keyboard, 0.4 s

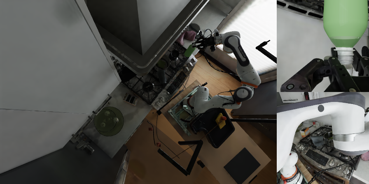R 506 1159 645, -92 40 -2, 3 0 -100, 27. Camera 1503, 0 98 18, 100 0 0

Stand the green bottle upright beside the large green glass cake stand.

> a58 r19 s100 q11 x27
